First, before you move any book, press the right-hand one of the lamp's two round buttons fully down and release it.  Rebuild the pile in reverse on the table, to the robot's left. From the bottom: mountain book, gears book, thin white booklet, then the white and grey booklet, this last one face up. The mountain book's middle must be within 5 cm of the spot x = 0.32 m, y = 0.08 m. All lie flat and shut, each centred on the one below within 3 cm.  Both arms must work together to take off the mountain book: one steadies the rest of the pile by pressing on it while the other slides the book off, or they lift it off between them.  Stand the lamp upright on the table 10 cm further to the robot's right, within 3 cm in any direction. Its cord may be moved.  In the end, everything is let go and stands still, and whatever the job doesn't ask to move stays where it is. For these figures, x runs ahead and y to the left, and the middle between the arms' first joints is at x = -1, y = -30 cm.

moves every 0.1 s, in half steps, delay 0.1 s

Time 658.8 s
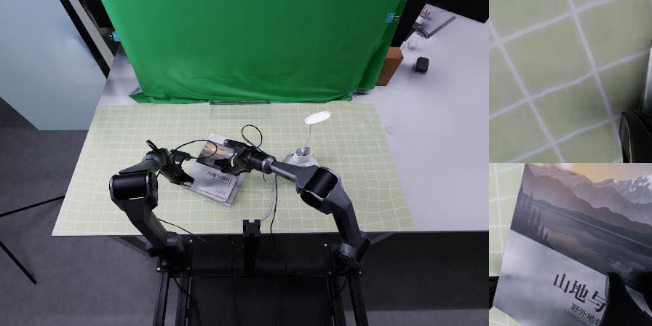C561 R481733371461589525592540499022 L437744362514599505593489466000

R500500500 L500500500500500500500
L496500504496512498500
R504506498
R504506496
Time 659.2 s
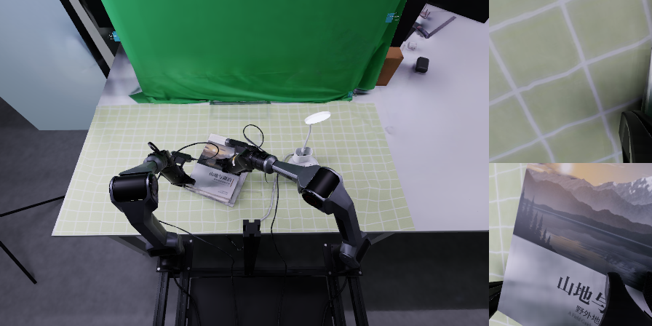C561 R481733371462589526591540497022 L438744360514599504593488466000

R502506496
R509516493496500500500 L511506485494496495500
R513524489494500499500 L521510468489494493500
R513522491 L528512454483494490500
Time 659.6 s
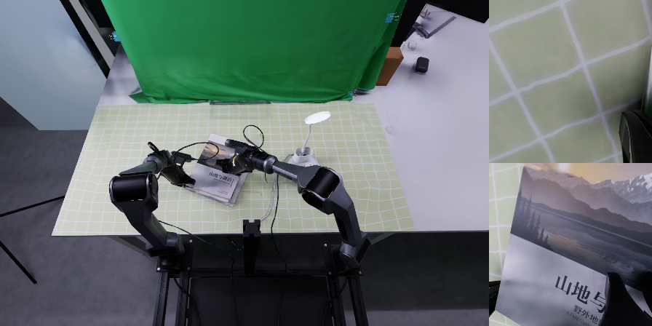C561 R482734371462589526592540498022 L438744360516599504593487467000

R511520491 L532514441477496490500
R515518489494500497500 L534512439478494494500
R521518488494500497500 L538510435480490494500
R525518486494500497500 L545510430480488494500
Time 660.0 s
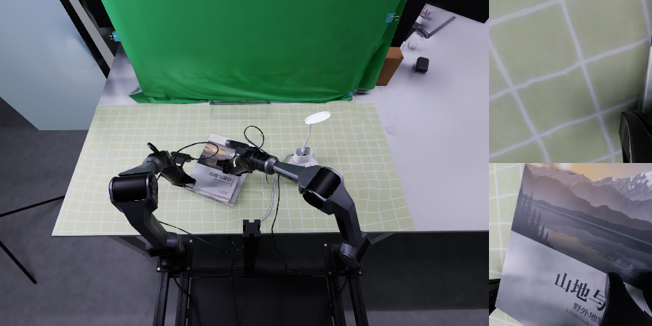C561 R482733370461588525591541499022 L439744360516599505595487471000

R529518487494500497500 L549510426480490494500
R529518489494500497500 L549510428482490496500
R529518491 L549510430482490496500
R529516491494498497500 L548510434484488497500
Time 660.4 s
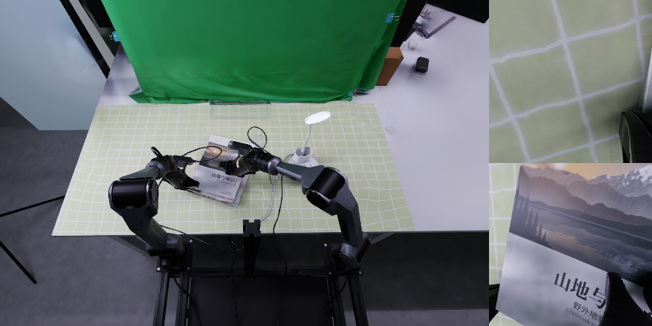C561 R485734369461589525591541499022 L443744356515599506597487478000

R529516491 L548508438484488497500
R529516491 L546508440486488497500
R529516491496498500500 L546506442486488497500
R527514492 L545506446488488499500
